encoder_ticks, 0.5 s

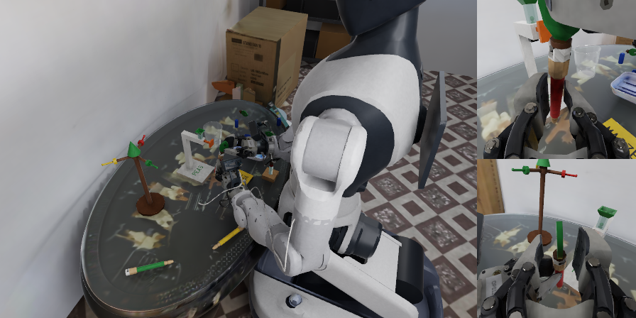R joints -71 -44 9 -109 -58 38 -22, 376 -5 239, 82 57 12, 55 -82 15, 35. L joints 95 -80 -49 -71 86 7 39, 399 3 158, 81 -56 18, -55 -83 -9, 15. Camera -47 700 958, 34 -64 -69, -89 -47 0
1246,1546,2155,811,1392,2482,1793,35,3131,1137,1496,1235,3021,2132,2494,15

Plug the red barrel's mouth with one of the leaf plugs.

1248,1544,2156,811,1392,2483,1789,36,3132,1139,1498,1234,3022,2132,2492,0
